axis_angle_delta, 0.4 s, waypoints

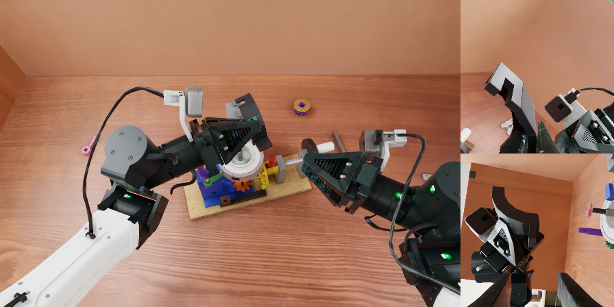R 286 -81 312, 47 88 -3, 10 -9 -99, 33. L 336 17 345, 42 -90 11, -75 -27 60, 6. Camera 54 8 754, 49 8 -87, 5 -100 -6

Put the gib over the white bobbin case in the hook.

right position: 0.7 1.1 1.1; rotation: 0.52 0.36 0.78 3.6; gripper: 3.3
left position: 0.3 0.3 0.9; rotation: -0.08 -0.98 0.16 1.4; gripper: 0.0
